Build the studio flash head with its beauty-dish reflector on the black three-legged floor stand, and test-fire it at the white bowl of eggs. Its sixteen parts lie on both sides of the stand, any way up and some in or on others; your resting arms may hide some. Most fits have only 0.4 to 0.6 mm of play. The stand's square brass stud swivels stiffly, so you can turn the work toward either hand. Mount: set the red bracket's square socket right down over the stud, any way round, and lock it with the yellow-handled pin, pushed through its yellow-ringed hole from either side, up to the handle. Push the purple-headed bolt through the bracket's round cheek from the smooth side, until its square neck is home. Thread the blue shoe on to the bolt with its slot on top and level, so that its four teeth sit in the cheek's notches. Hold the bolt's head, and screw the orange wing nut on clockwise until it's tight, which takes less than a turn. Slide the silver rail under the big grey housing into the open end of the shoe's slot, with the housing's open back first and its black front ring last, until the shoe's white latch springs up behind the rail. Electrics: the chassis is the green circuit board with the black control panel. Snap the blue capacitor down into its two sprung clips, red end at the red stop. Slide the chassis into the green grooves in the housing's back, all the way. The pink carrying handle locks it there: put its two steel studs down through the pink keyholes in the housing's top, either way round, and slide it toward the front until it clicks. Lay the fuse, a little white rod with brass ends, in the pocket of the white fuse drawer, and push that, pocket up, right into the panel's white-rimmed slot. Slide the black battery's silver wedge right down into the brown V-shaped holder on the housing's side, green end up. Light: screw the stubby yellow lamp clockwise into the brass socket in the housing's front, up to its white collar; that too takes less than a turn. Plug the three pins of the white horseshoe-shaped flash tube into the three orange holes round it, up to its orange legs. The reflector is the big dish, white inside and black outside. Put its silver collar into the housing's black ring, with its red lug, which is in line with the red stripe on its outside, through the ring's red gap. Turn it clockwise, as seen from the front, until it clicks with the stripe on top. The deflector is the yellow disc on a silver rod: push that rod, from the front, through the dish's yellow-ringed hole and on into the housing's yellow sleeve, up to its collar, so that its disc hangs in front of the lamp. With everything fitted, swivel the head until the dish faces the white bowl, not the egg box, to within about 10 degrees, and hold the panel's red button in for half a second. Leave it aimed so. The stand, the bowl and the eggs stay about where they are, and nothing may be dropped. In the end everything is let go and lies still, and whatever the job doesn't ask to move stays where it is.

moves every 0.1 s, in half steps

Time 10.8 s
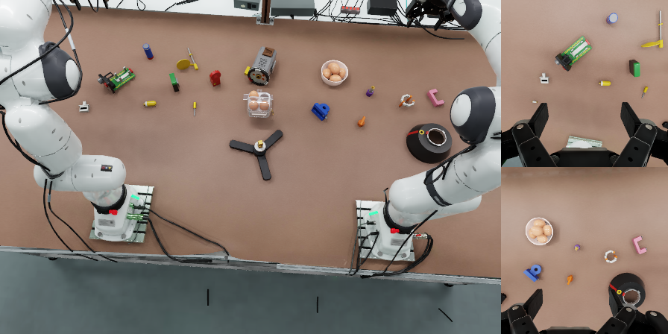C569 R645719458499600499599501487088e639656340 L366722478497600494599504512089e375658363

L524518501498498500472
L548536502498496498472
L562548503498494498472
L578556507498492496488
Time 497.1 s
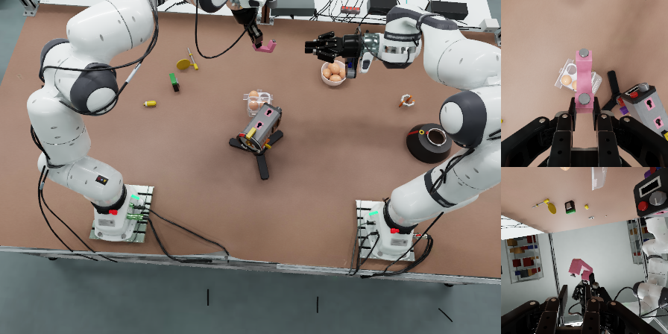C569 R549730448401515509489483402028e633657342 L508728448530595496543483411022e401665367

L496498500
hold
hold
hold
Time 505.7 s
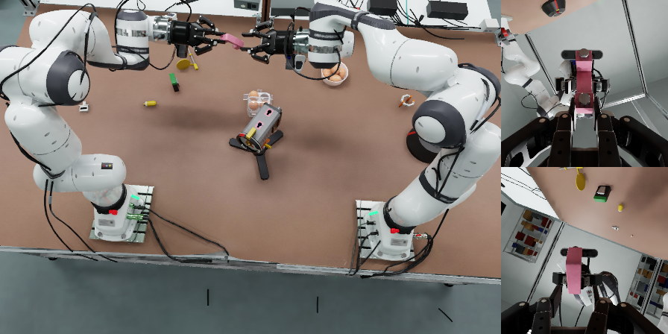C569 R493725448405523521489537408046e617662348 L481724451599502488512464593022e381659363

R463518522
R463518522
R463518520498502500500
R463516520
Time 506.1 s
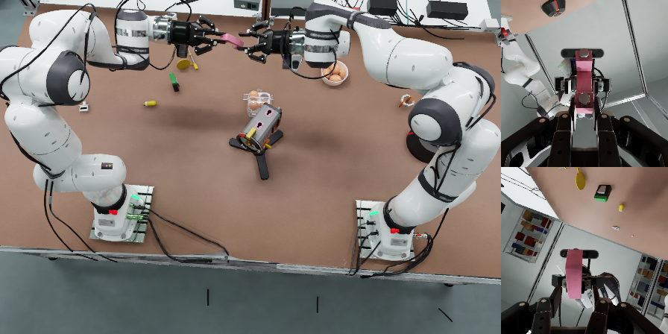C569 R490726449405523521488537408046e615663350 L481724451599502488512464593022e381659363

R461516520
R461516520
R467514517
R473514517
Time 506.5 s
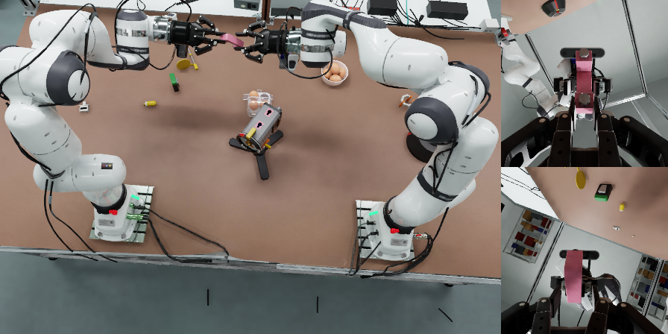C569 R488726450405523521488537408046e614664351 L481724451599502488512464593023e381659363

R479512515
R481510513
R481510513
R481510513
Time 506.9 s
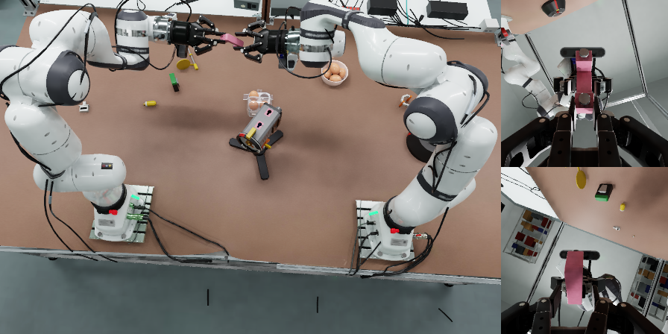C569 R487727450405523521488537408046e613665352 L481724451599502488512464593022e381659363

R482510511
R486510509
R494506506
R500500506
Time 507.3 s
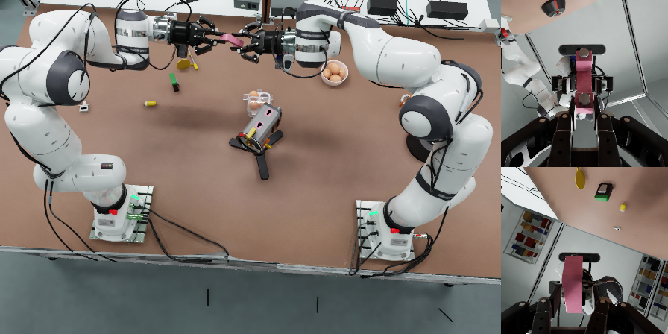C569 R484728451405523521488536407046e611667354 L481724451599502488512464593022e381659363

R504496504
R506494500
R504496498
R504498494
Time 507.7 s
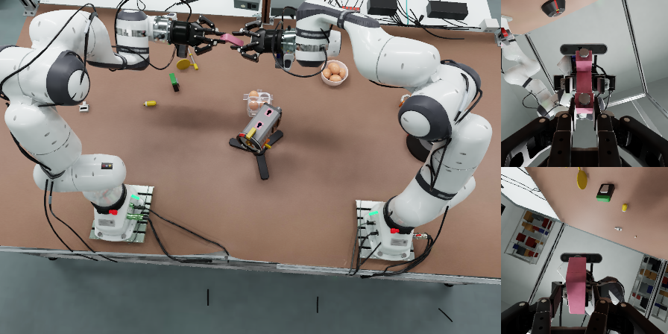C569 R485728452405523522488536408046e611667354 L481724451599502488512464592022e381659363

R504498494
R504498494
R504498494
R504498496
R504498496
R504498496
R504498496
R504498494
R504498494
R504500494
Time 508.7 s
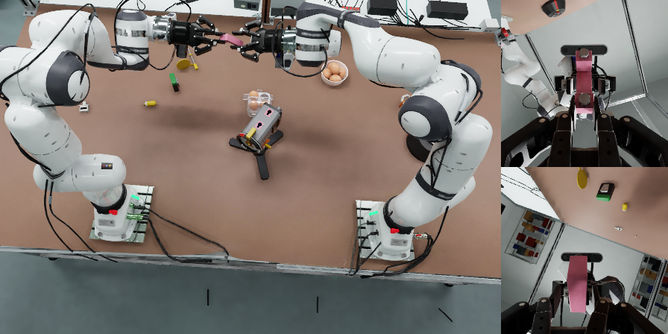C569 R485728452405523522487536408046e611667354 L480724451599502488512464593022e381659363

R504502494
R504502496
R502502496
R502502498
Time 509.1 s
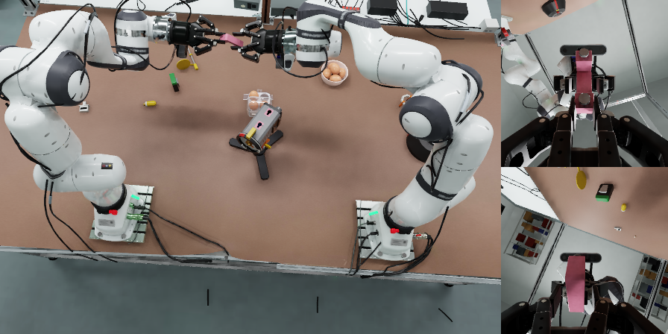C569 R485728451405523522488536407046e612666353 L480724451599502488512464592022e381659363

hold
hold
hold
hold
R500498500500500502460
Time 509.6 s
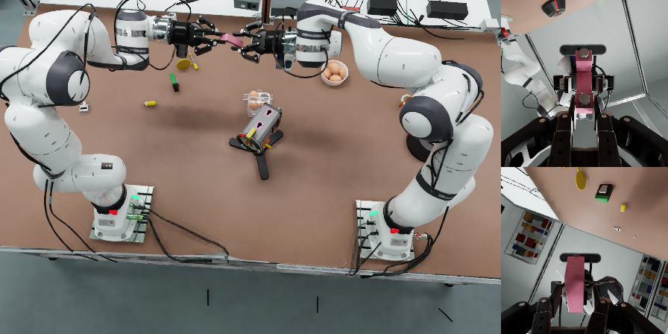C569 R485728451405523522488536407045e612666353 L480724451599502488512464592022e381659363

R500500500500500502460
R500500500500500500460
R500500500502500500471
R500500500502500500478
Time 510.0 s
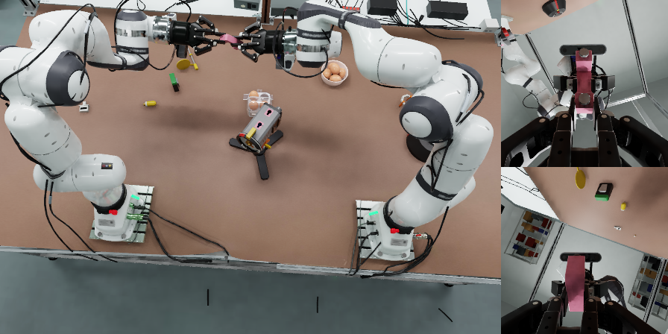C569 R485728451405523522487535407023e612666353 L480724451599502487512464592023e381659363

R500500500502500500478
R500500500502500500478
hold
hold
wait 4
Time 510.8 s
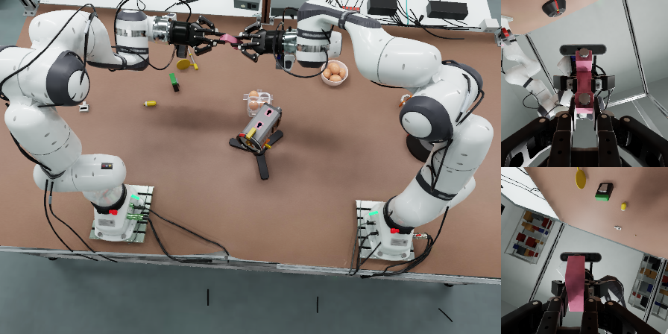C569 R485728451405522522487535407023e612666353 L480724451599502487512464592023e381659363

hold
hold
L500500502500500500516
L500500502500500500516
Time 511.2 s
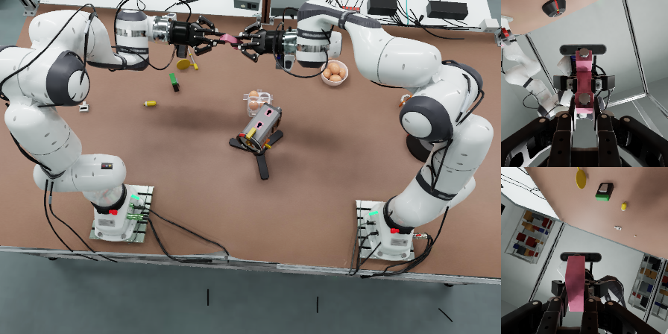C569 R485728451405522522487536408023e612666353 L480724451599502487512464592025e381659363

L500500502500500500516
L500500502500500500510
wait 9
L482500503
L462500506
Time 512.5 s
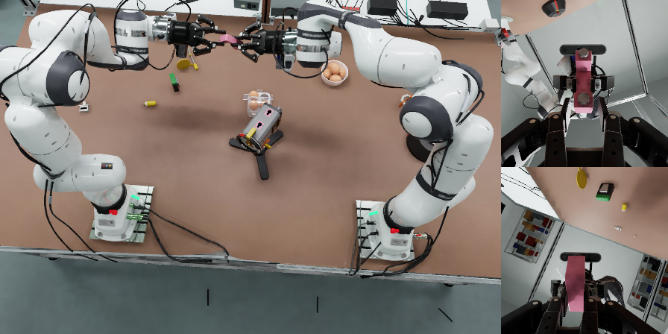C569 R485728451405522522488536408023e612666353 L480724451599502487512464592038e381659363

L442500508
L428498509500502500500
L434496505512512500500
L446494500522524501500
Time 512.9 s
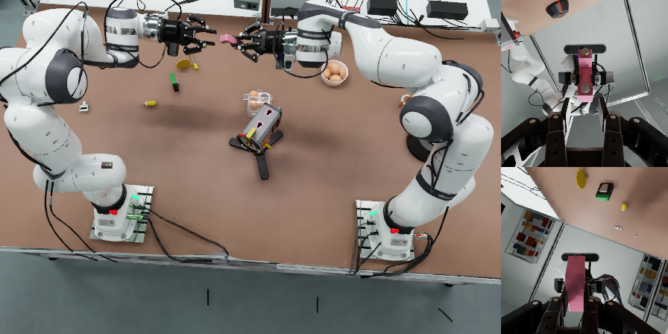C569 R485728451405522522487536408023e612666353 L471724451599503484516462591038e379659364

L460492500532532501540
L468494503538536498540
L474500505538538494540
L474504507538540492538
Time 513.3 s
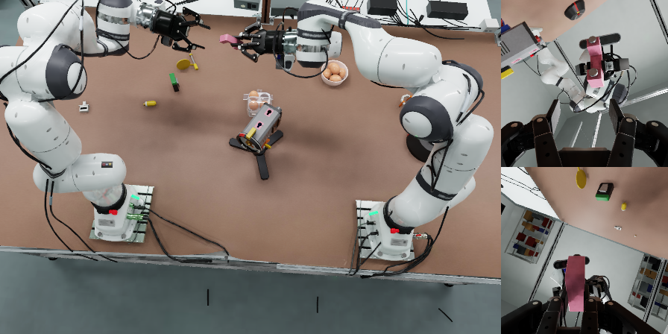C569 R485728451405522522487536407023e612666353 L466722448594510468533447578070e378660367

L474504505538542490525
L474502505536542489512
L476500501535542487500
L478498497535542487500
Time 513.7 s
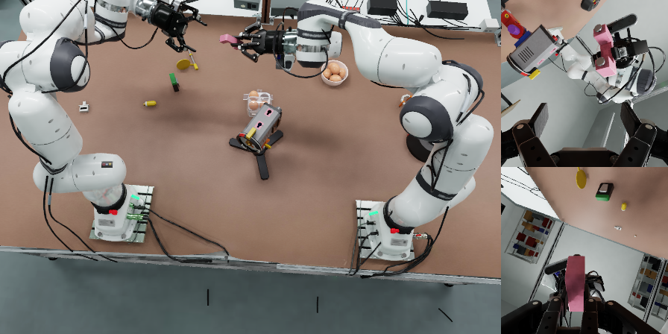C569 R485728451405522522487536408023e612666353 L462721446586516451546434559088e377664374

L482498493535544485500
L488498490535544485500
L493498486533546485500
L495500484533546483500
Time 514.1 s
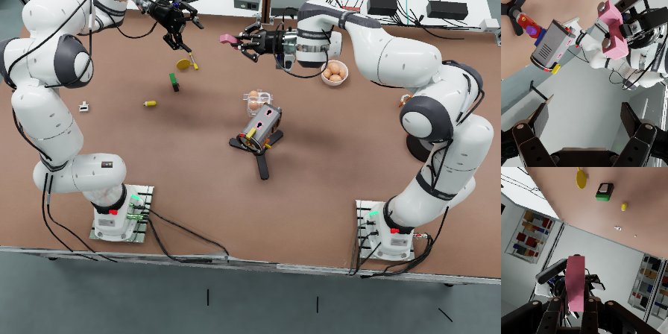C569 R485728451405522522487536408023e612666353 L459720442574523437554423536088e377667378

L497500482531548483500
L499500482531548481500
L501500480531548481500
L501500478529548479500
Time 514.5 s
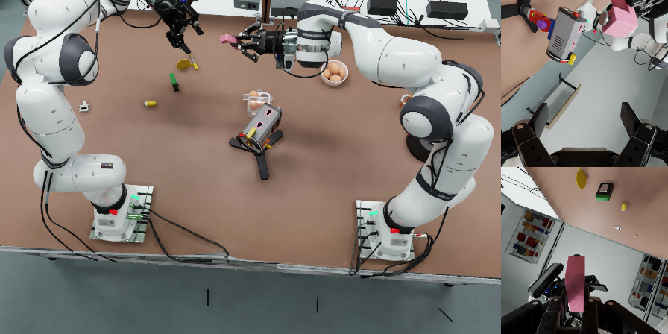C569 R485728451405522522487536408023e612666353 L458719437560530426555417510088e379670382

L503500476529548479500
L503500476527548477500
L505502474527548477500
L507504472527548477500
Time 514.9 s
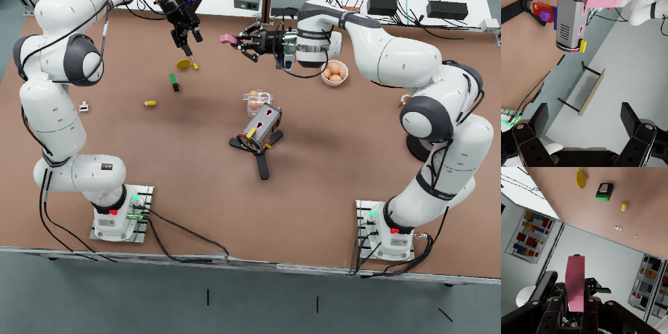C569 R485728451405522522487536408023e612666353 L458719431544538419548414485088e382671384

L511504470527548475500
L513504469525548475500
L515504467525548475500
L515506465525548475500
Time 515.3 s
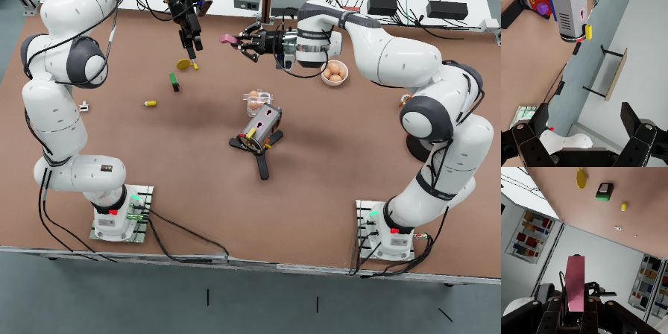C569 R485728451405522522487536408023e612666353 L459719425528547417535414463088e386671383

L517508463523550475500
L516506461523550475500
L516506461521548475500
L517504465519542477500
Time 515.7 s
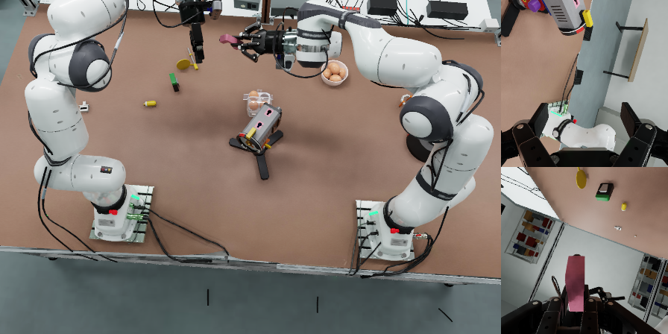C569 R485728451405522522487536408023e612666353 L462721419514555418517417447088e389671382

L513504469517536481500
L505500480511524486500
L503502484511520486500
L503504486509518486500
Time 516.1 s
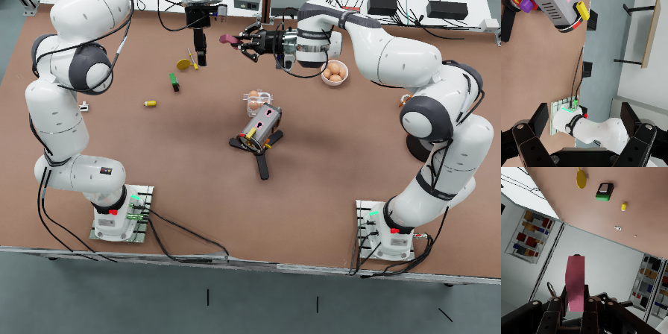C569 R485728451405522522487536408023e612666353 L463720416506559420506420441088e391670380

L505506486509520486500
L509508482510520488500
L511510480512520488500
L511510482510518488500
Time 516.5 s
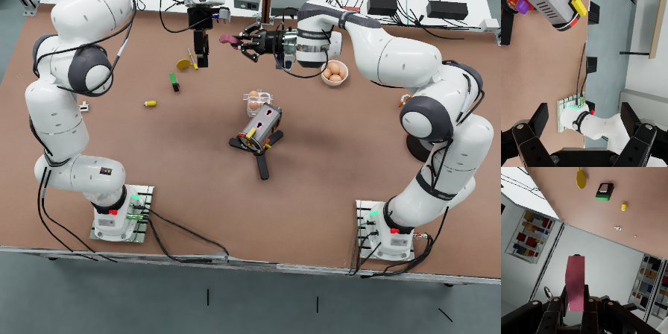C569 R485728451405522522487536408023e612666353 L464721414502562422498422438088e392669379

L508510488508512490500
L504510492506508492500
L502510496504504492500
L502510496504504494500
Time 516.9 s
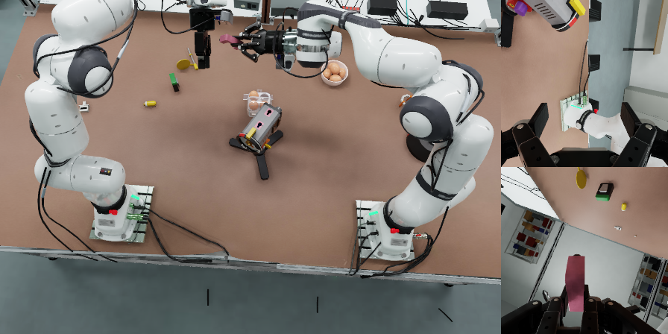C569 R485728451405522522487536408023e612666353 L465721413501564423495423436088e393669378

L502510496502504494500
L500508496502504494500
L498504496
hold
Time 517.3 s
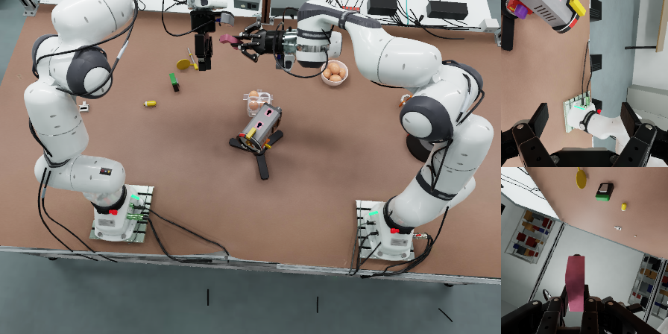C569 R485728451405522522487536408023e612666353 L465722412501564423492424436088e392668378

L496498500
hold
hold
hold
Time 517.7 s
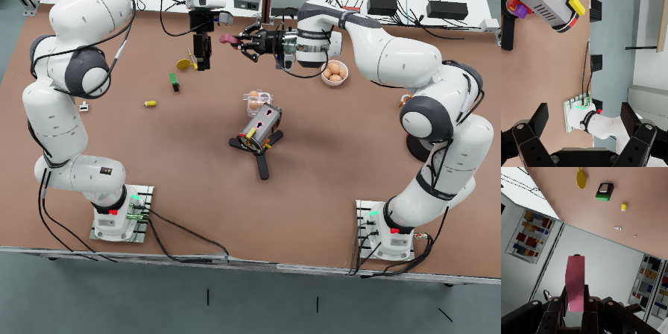C569 R485728451405522522487536408023e612666353 L465722412501565424492424436088e392668377

L511504486506512496500
L519510473514526489500
L526512459519538485500
L530514451523542483500
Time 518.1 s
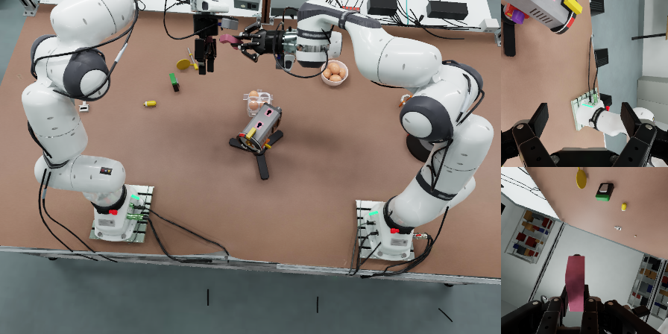C569 R485728451405522522487536408023e612666353 L467723409496569428479429433088e393667375

L532514449525544483500
L532516451525546483500
L530518455525546483500
L532520457525546483500
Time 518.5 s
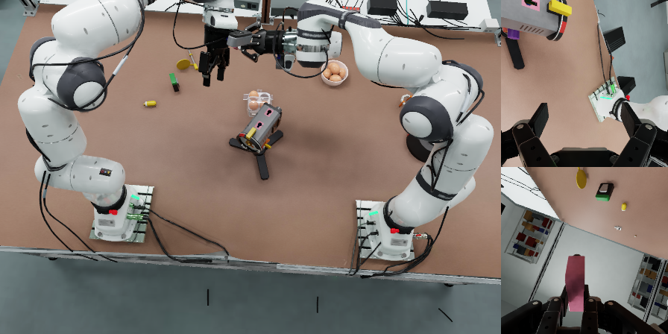C569 R485728451405522522487536408023e612666353 L472726402487578439457440432088e395663367

L532520459523544483500
L532522459523544481500
L532522461523544481500
L533522463523546481500
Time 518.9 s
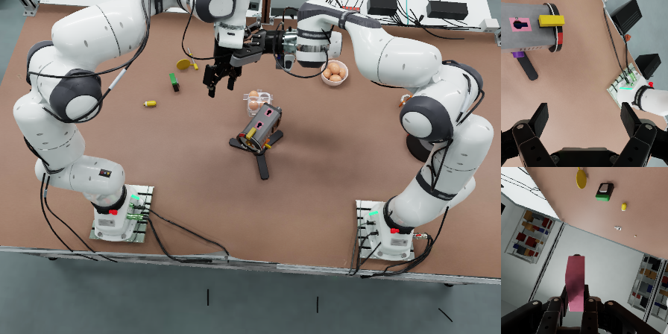C569 R485728451405522522487536408023e612666353 L478730396483586452436454439088e395660360

L533522463523546483500
L535520463521546483500
R530502493500494492490 L537520464521546483500
R557502486501490482490 L537522466521546483500
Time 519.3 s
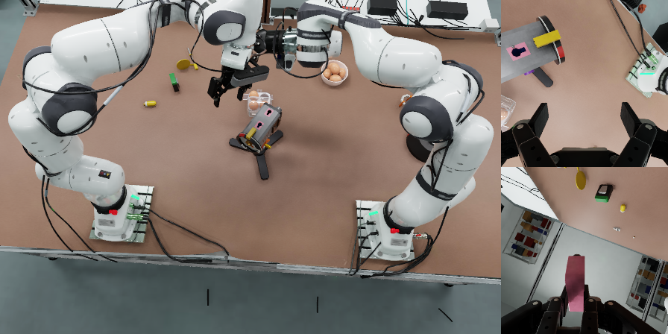C569 R486728451405525520490537408023e612666353 L484734390481592467419466453088e396657352

R581500467501482472490 L537522470521546483500
R594496446503476466490 L537522470521546483500
R591492418501472464490 L535520473521544483500
R584494400501470464490 L535518475521542483500
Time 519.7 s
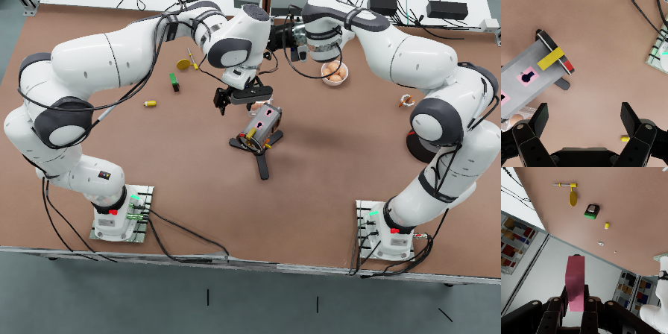C569 R496727447409541511507539408023e617662348 L490739386483597481407478471088e395656345

R566498411499476472490 L525508483515532487500
R558504406497476474490 L523506485515530487500
R554508402497476472490 L525506487515532487500
R548510410495478474490 L526506489514528489500
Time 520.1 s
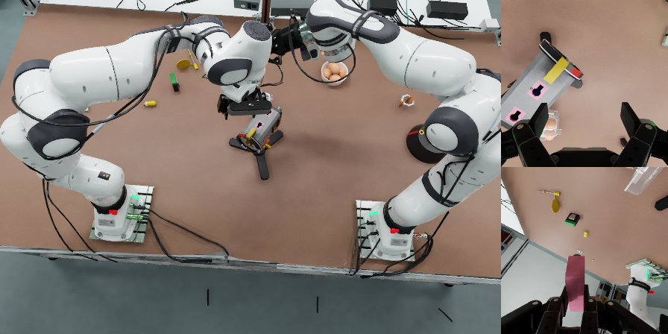C569 R502727436416554501524538411023e621658341 L493743383487599491402485487088e395655340

R548508404495476474490 L525508485514530489500
R546506396495474472490 L529508485513532487500
R542508402495476474490 L527504487513528487500
R538510398495474474490 L525506487515530487500
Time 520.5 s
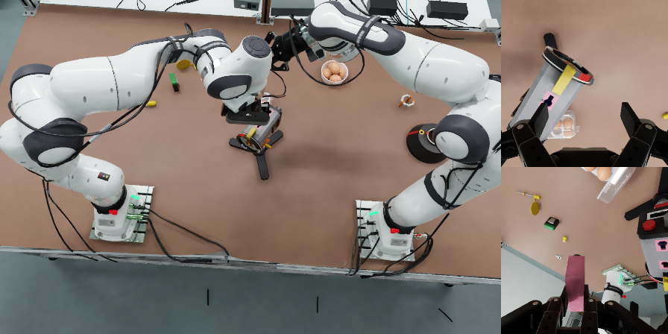C569 R507727424425566491539533414023e624656335 L496747382491600499400491503088e394654336

R536512392495472472490 L525506487515532487500
R530514401495476476490 L523502487514528489500
R526518399495474474490 L524504489516532489500
R526524395495470472490 L528504489517534487500
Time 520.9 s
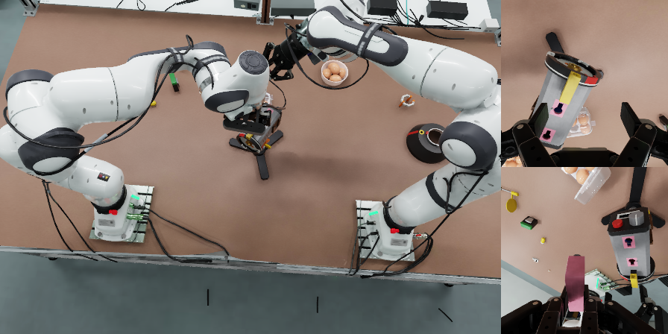C569 R510728412436575482554527420023e625655332 L499750380496600507402495519088e393654331

R524522411493474476490 L524500491514528489500
R520528413493472474490 L522502491514528489500
R521532415493468472490 L522502493515532487500
R517542423491466470490 L524502493515534487500
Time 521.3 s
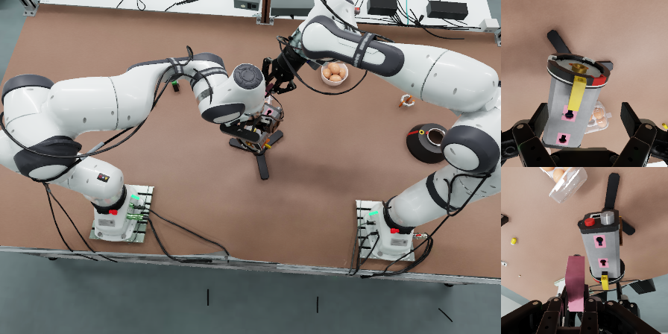C569 R513733400451583473568517429023e625655330 L502754380503599514407498536088e392654328

R509544434489466470490 L522502493515534487500
R500534460489474480490 L516494493512522492500
R495540476489476482490 L514490495510518492500
R494542488489478484490 L514488497510516492500
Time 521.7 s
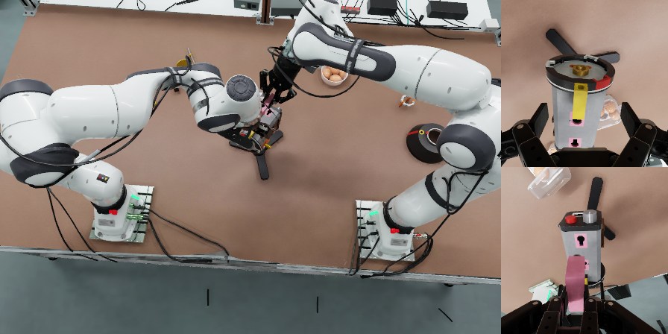C569 R515738393465587466578508438023e623656333 L503757379509598519413498549088e391654325

R494538490489482486490 L514486499508514492500
R492534492490486492490 L514488499506510492500
R492530492492490496490 L514488499506508492500
R496526492492492496490 L514486499504506492500
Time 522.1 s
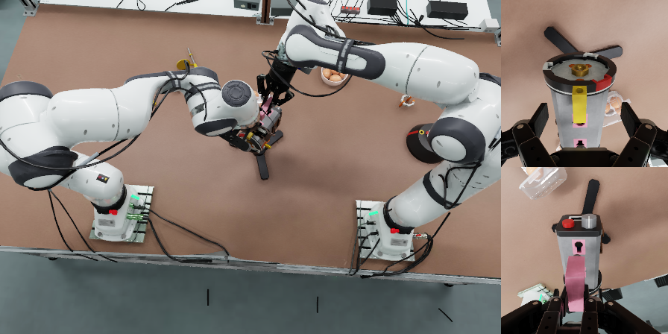C569 R514743393470588463581503441023e620657337 L504758380512597521417498556088e391654324

R498522492494492498490 L512486498504504494500
R496520492496492498490 L512488498
R496522492496492500490 L514490499
R496524492496494500490 L516492499
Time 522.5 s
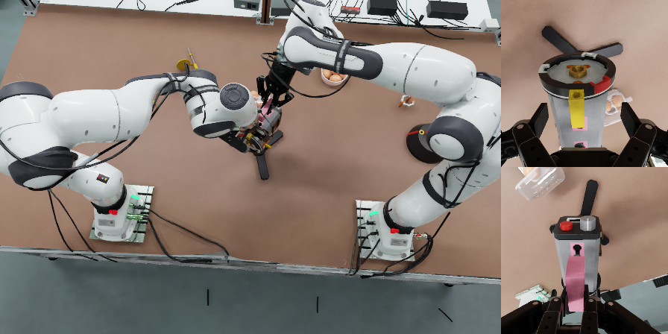C569 R515745393471588462581502441023e619658338 L503760380513596523419497558088e390654324

R494524492496494500490 L518492499
R496522492496494500490 L518490497498496494500
R496518492496494500490 L520488495496496494500
R496514492496494502490 L520486495496496494500
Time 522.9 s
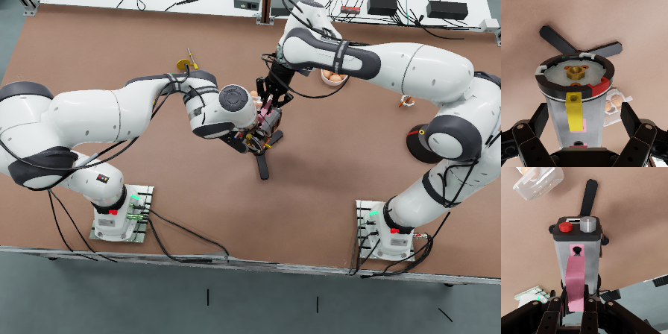C569 R514746393471588462581501441023e619658339 L503761381514596524419497559088e390654324

R496512492498494502490 L520484495496496494500
R496512492498494502490 L520484495496496494500
R498512494498494502490 L520484493496496496500
R498508496 L518488493496496496500
